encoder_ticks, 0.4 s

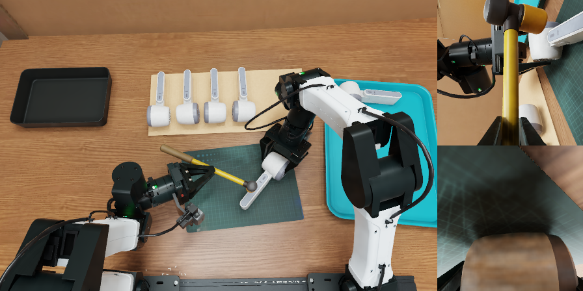R joints 17 128 93 -77 -23 53, 301 -95 36, -44 27 -85, -64 -76 9, 62. L joints -7 91 10 61 60 100, 256 73 120, 38 -91 -16, -18 10 -98, 13. Camera 65 39 801, 35 2 -94, -1 -100 -2
2240,3508,3103,1174,1791,2647,62,1974,3084,2166,2744,2725,3182,13

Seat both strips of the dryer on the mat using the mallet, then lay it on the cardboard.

2239,3508,3104,1170,1792,2647,10,1974,3084,2166,2744,2725,3182,0
